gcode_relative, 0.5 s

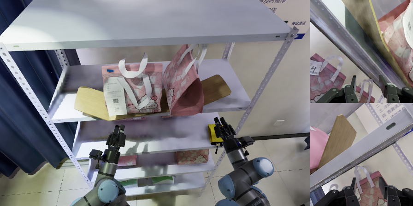R 388 -329 284, 92 29 26, 38 -78 -49, 49. L 324 170 298, 90 -21 38, -41 -65 64, 49. Camera -213 -3 1062, 67 0 -74, 1 -100 0

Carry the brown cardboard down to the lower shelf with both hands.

T1 G91 G1 X-14.1 Y-6.8 Z24.8 A3.4 B5.3 C2.6 S47.5
T2 G91 G1 X-17.9 Y15.2 Z17.4 A-4.5 B0.4 C7.7 S47.5
